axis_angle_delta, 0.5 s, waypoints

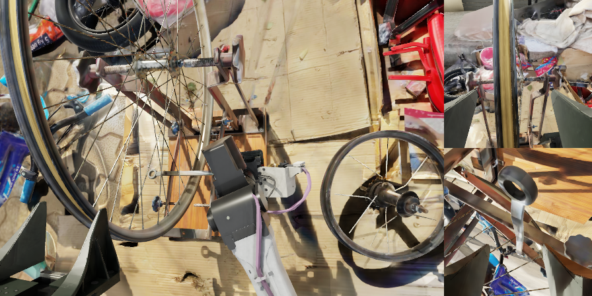R 403 8 233, 35 26 -90, -92 -6 -38, 60. L 299 92 599, 97 -7 24, -6 -100 -3, 84. Camera 304 -209 958, 20 29 -94, 5 -96 -28

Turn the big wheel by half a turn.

right position: -1.9 -3.3 4.6; rotation: -0.06 -1.00 0.02 4.8; gripper: 6.0
left position: -3.5 0.8 2.5; rotation: 0.02 0.10 1.00 3.3; gripper: 8.5
